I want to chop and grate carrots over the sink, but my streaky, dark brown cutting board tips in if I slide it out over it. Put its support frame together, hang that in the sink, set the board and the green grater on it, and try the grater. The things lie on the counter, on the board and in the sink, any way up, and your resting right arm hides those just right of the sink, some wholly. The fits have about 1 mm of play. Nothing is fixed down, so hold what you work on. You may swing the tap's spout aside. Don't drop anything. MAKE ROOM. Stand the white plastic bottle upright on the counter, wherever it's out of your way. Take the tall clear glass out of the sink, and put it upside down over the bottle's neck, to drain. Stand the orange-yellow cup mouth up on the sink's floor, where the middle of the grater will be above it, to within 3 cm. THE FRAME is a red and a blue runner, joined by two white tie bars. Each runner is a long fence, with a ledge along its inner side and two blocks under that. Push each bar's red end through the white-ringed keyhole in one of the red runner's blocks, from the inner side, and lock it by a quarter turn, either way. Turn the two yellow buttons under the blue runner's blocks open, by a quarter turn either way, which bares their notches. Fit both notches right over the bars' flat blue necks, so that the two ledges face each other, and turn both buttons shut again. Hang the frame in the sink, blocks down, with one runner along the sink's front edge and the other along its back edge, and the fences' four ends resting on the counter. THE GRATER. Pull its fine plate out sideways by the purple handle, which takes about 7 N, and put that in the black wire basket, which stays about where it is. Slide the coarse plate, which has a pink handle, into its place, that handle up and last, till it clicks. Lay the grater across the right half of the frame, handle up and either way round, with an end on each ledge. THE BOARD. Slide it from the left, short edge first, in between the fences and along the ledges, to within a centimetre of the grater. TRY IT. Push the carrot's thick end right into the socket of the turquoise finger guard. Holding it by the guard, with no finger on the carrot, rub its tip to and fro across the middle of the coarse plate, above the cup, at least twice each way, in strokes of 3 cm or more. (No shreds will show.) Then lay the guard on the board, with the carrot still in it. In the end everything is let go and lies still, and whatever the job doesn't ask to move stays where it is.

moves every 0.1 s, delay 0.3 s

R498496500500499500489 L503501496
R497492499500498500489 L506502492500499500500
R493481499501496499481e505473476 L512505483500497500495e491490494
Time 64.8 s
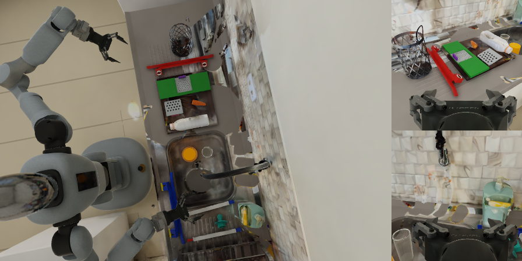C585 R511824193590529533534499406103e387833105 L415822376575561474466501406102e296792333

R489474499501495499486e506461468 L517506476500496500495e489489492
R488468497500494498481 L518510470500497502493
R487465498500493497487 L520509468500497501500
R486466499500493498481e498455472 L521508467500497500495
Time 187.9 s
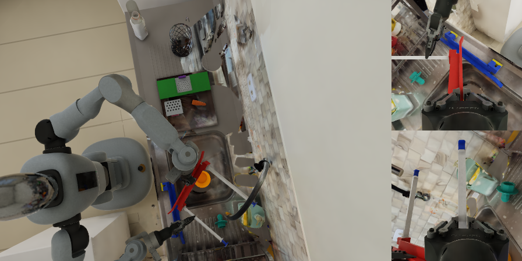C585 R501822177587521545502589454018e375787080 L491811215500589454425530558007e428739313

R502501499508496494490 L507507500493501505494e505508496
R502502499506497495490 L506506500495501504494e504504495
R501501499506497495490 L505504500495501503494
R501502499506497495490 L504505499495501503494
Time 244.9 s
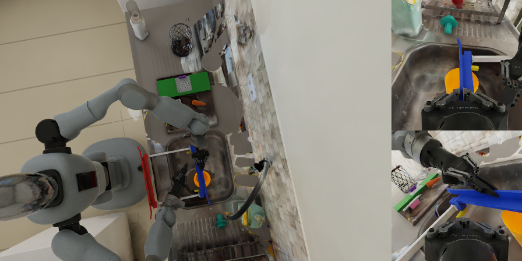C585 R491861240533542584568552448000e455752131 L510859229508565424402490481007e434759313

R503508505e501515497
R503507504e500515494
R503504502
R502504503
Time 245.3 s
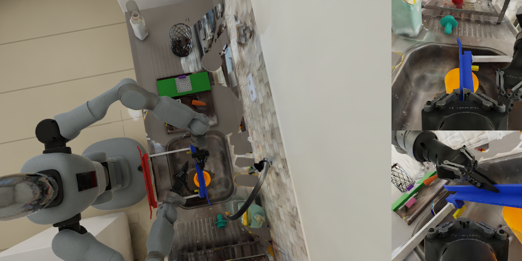C585 R492866242533542584568552448000e457757132 L510859229508565424402490481007e434759313

R502505503
R502506504e500512497
R502503502e499510495
R502501500
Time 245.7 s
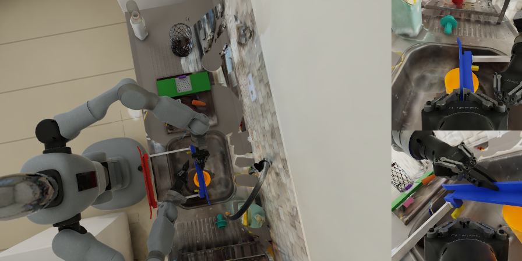C585 R492868243533542584567552447000e457761131 L510859229508565424402490481007e434759313

hold
hold
hold
R502502504
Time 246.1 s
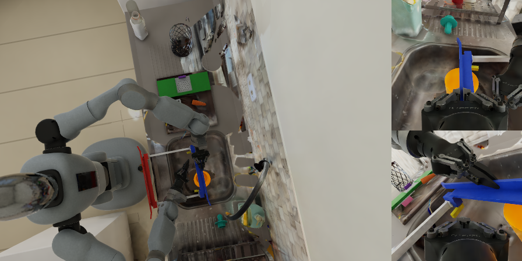C585 R493869244533542584568552448000e457764131 L510859229508565424402490481007e434759313

R503504508
R504506512
R504506513e503513505
R504505512e502513503
R503504511
R501503510
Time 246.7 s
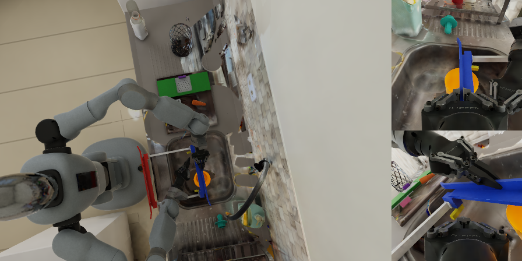C585 R494871247533542584568552447000e458766133 L510859229508565424402490481007e434759313

R497501510
R496499509
R495499509
R494500510e500507501
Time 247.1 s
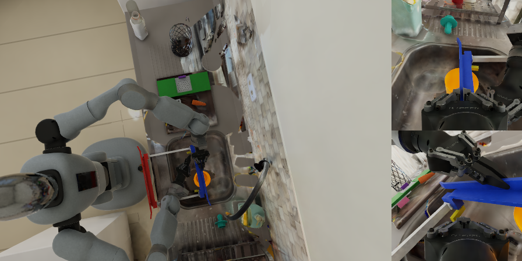C585 R495873251534542584568552447000e459769134 L510859229508565424402490481007e434759313

R494499511e500509500
R495499511
R498499510
R498499508
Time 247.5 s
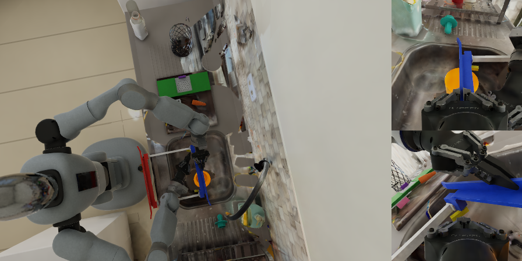C585 R494873255534542584568551447000e460770136 L510859229508565425402490481007e434759313

R501500506
R503501506
R503500506
R504500505e500506500
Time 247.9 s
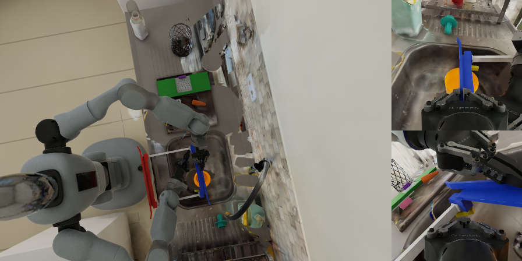C585 R494872258533542584568552447000e460772137 L510859229508565425402490481007e434759313

R505500505e500507499
R504500503
R503500501
hold
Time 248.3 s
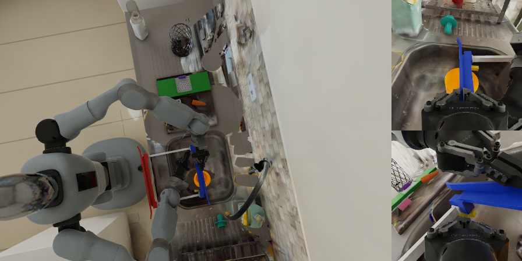C585 R494873260533542584568552448000e460773138 L510859229508565425402490481007e434759313

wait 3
R498498496
R496496492
R492492484
R487489478
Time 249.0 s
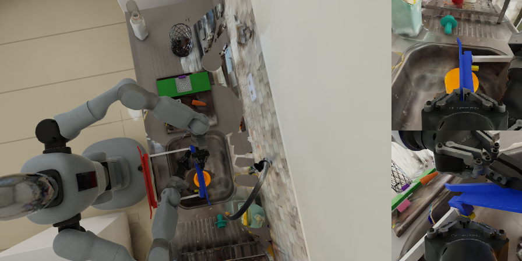C585 R495873260534542584568552447000e460773137 L510859229508565425402490481007e434759313

R486488472497502501514
R485488470494504502508
R484488470491505504510
R484489469489506505505
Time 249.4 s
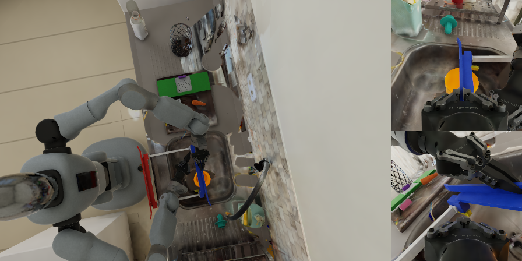C585 R494870253535543583567551446001e458769132 L510859229508565425402490481007e434759313

R485488469488507504510
R484488469488507504508
R483489470488506505511
R485489469488507504508
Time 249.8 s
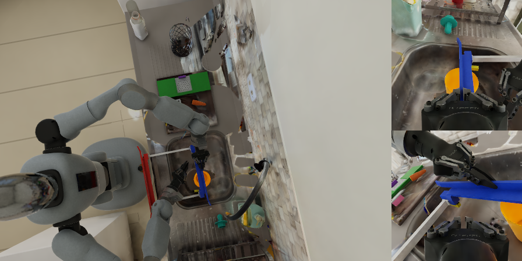C585 R491867239540556572559544433011e453758124 L510859229508565425402490481007e434759313

R486489469488507504511
R484490469488506505508
R486489469488506504506
R486489469488507504500
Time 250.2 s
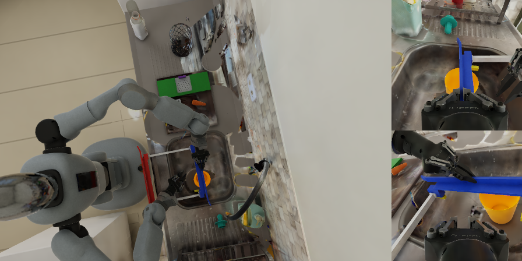C585 R486863223544572553547532418024e447746119 L510859229508565425402490481007e434759313

R485490469488507504500
R486490469488506504500
R486491471489506504500
R488492475490505503500
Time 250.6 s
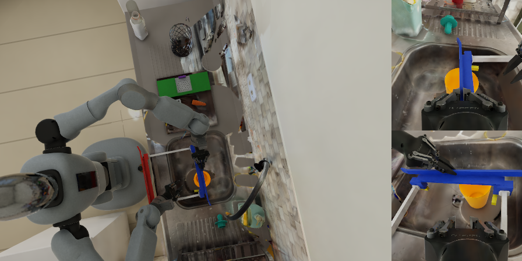C585 R483860211545582537537521409030e442738117 L510859229508565425402490481007e434759313

R490494482492503502500
R491495485494503502500
R491496487495503502500
R492497489495502502500e497502494
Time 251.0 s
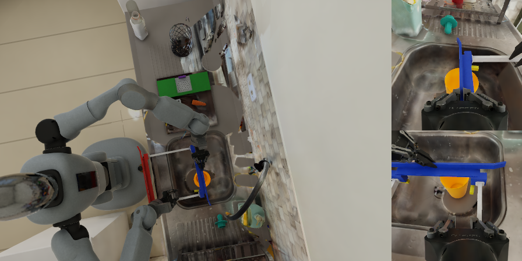C585 R479857199543588520527508404030e438731117 L510859229508565425402490481007e434759313

R493498491496501502500e498505492
R493499494498501502500
R493499496
R494498496498501501500
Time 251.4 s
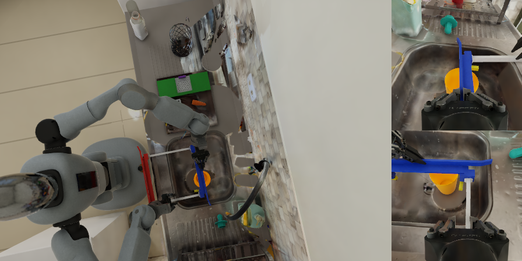C585 R478855193542590510523501403030e437729117 L510859229508565425402490481007e434759313

R493499494497501501500e499507493
R494498495497501501500e499510491
R493500498
R494500500
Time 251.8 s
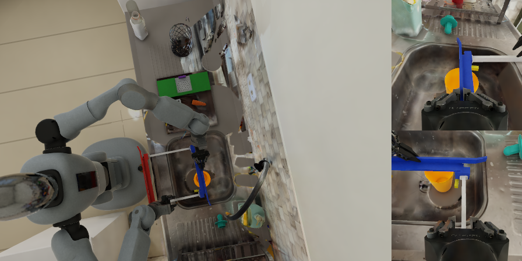C585 R477855190541591506521498402030e436730115 L510859229508565425402490481007e434759313

R494501500
R494501501
R495501501
R495501501
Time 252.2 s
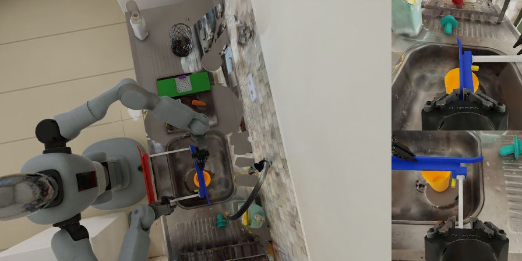C585 R477854189541591504519496402030e436732113 L510859229508565425402490481007e434759313

R497501500
hold
hold
hold
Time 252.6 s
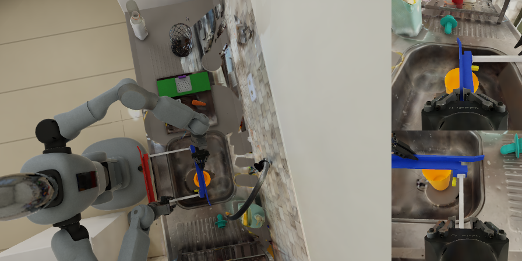C585 R476854189540591505520496402030e436732113 L510859229508565425402490481007e434759313

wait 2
R502503501
R503507501
R506511501
R509512500e507514498
R509511500e506516496
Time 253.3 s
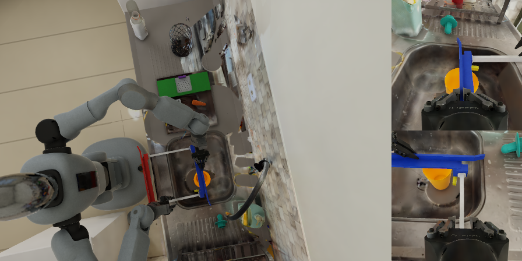C585 R475855190540591505521496402030e436733113 L510859229508565425402490481007e434759313

R507509500
R507507500
R508506500
R507506500
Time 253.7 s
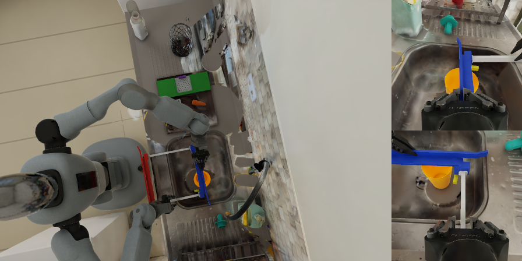C585 R476860190540592505521496402030e439737114 L510859229508565425402490481007e434759313

R507505499e502508497
R506505499e501509496
R505503499501501499470
R505501499501500499470
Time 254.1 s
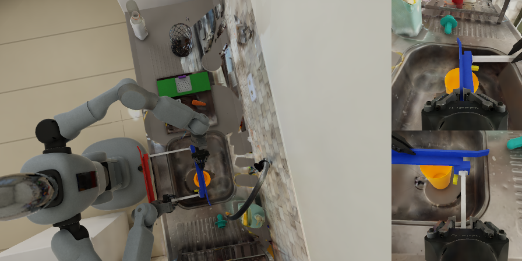C585 R478862190540592505521496402030e440739114 L510859229508565425402490481007e434759313

R503500499500500500480
R502500500500500500491
R502500500500501500491
R502500500500501500491
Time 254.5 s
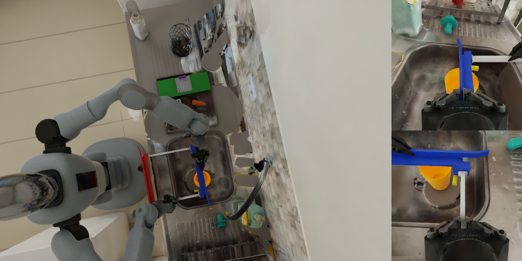C585 R479863190541591506521497402010e441741113 L510859229508565425402490481007e434759313

R502501500
R502501500
hold
hold
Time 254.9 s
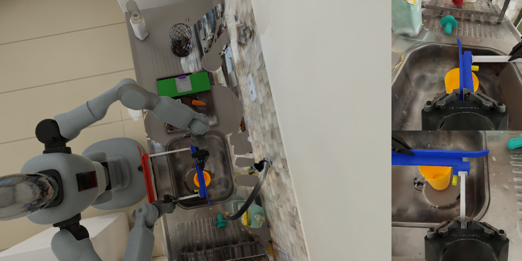C585 R479863190540591506521497402010e441741113 L510859229508565425402490481007e434759313

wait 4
L500500500500500500515
L500500500500500500515
L500500500500500500513
hold
hold
hold
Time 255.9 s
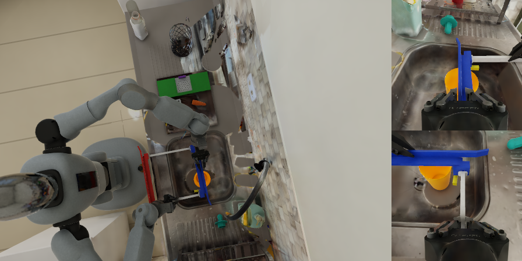C585 R479863190540591506521497402010e441741113 L510859229508565425402490481019e434759313

hold
L500497504
L500494507
L498488510500499498500
L495483510499499497500
L489484497498497493495
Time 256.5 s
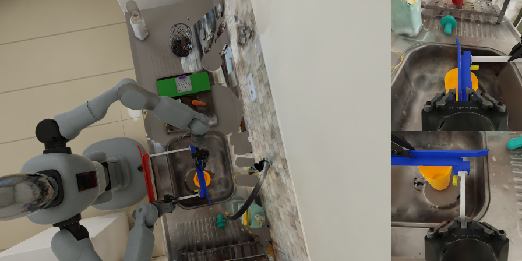C585 R479863190540591506521497402010e441741113 L510859229508565424402490481021e433759314

L485487484498496489495
L474495472497495487491
L472501468497494486494
L470511468498493487493
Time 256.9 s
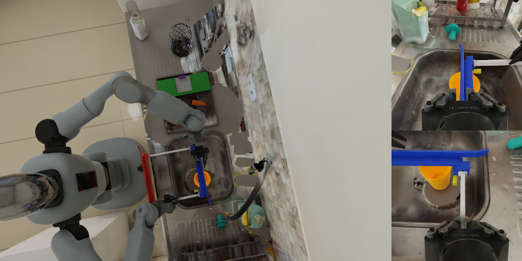C585 R479863190540591506521497402010e441741113 L511852231518563424403499476019e429754319

L473515468498493487500e499513506
L478521472498492488490e505523501
L484524478498492490493
L488518484499495494500
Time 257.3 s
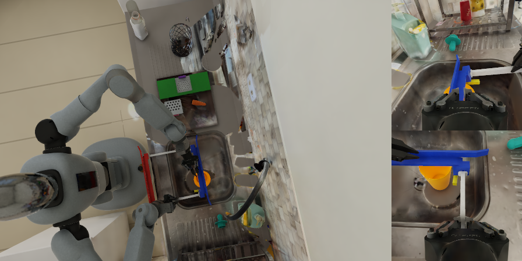C585 R479863190540591506521497402010e441741113 L504853220539554426408520466009e425752324

L492516489500496496500
L498514493500496495500
L496515492500497496500
L497513495500498497500
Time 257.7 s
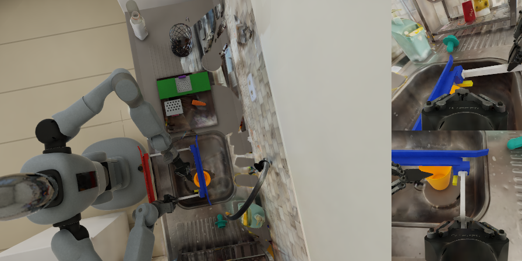C585 R479863190540591506521497402010e441741113 L500860213554546430416531456000e428760323

L498509495500498498500
L499508497e507500489
L499507498501499499500e507498488
L501506500501498498500
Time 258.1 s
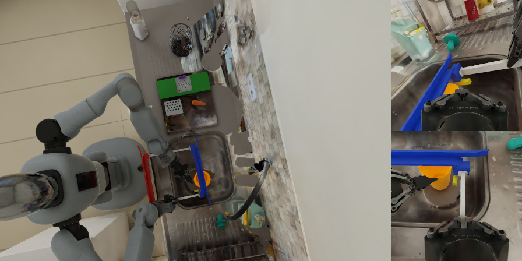C585 R479863190540591506521497402010e441741113 L500864211560543432420536452000e430765320

L502506500
L499507498500499498500
L501504499e505499491
L499504500e504497492
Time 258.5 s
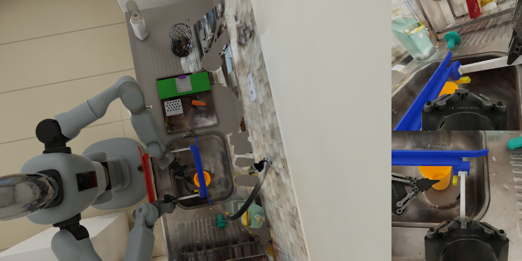C585 R479863190540591506521497402010e441741113 L500867210562542434422537450000e432765317

hold
L502500502
hold
hold
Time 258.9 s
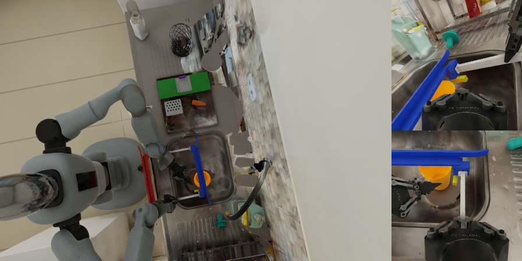C585 R479863190540591506521497402010e441741113 L499868209563541434423538450000e434766314

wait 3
L502501498499500502500
L503502496498500504500
L505501495498500504500
L505502494497499504500
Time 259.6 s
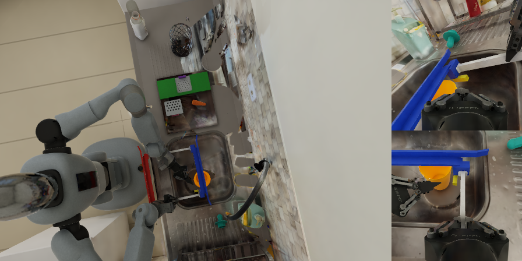C585 R479863190540591506521497402010e441741113 L499869210563541434423538449000e434766314

L506504493498499503500
L506506491e506503489
L507505491e507502487
L506505491
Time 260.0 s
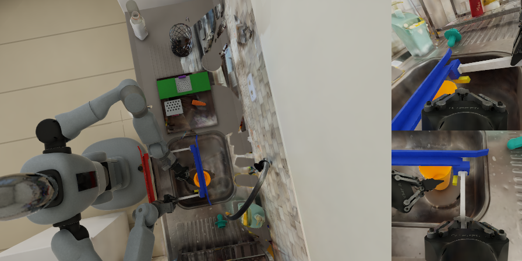C585 R479863190540591506521497402010e441741113 L502869207561543434421531447000e434767313

L504503492
L501502490
L500500490
L499500491
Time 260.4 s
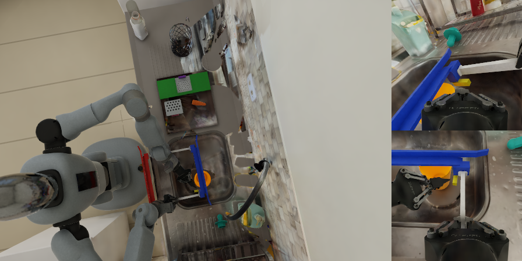C585 R479863190540591506521497402010e441741113 L504871204561543434421531447000e436768310

L500500491
L501500490
L503501491
L504501492
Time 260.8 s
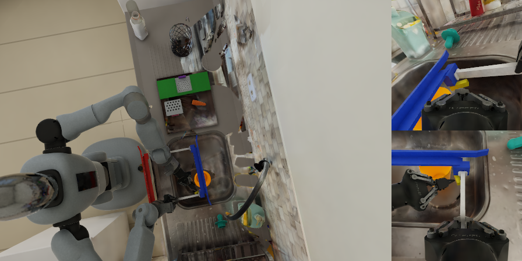C585 R479863190540591506521497402010e441741113 L504871201561543434421531447000e437768307

L502501495
L502501496
L503501496
L504501496
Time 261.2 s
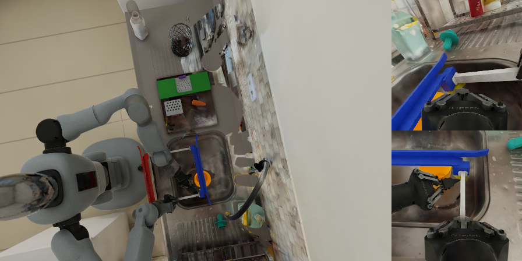C585 R479863190540591506521497402010e441741113 L505871198561543434421531447000e438769305

L505501497
L506502498
L505502498
L502501499
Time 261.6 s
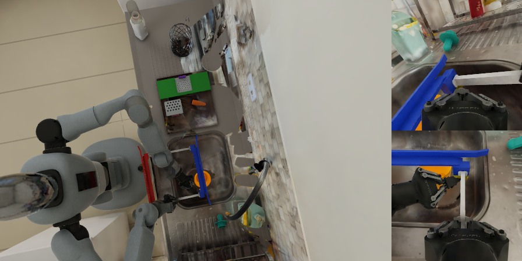C585 R479863190540591506520497402010e441741113 L507871196561543433421531448000e439770304

hold
hold
hold
hold
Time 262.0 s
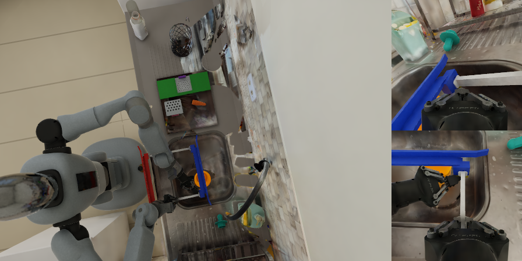C585 R479863190540591506520497402010e441741113 L508871196561543433421531448000e439770303

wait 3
L497498502
L494496505
L487492512501501500500
L481490517
L480491519504506499514
L479493518507510499508
L484493519510512499511
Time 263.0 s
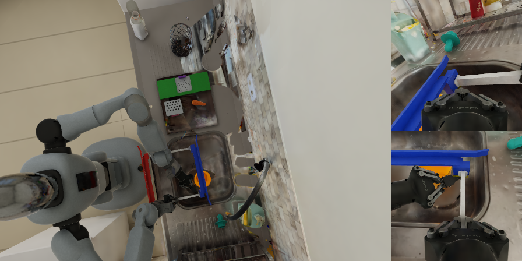C585 R479863190540591506520497402010e441741113 L506869199561543434421532448000e438767306

L484495519512514499500e489474513
L485496519513515498509e489476512
L487496520513515498507
L487495518513515499511
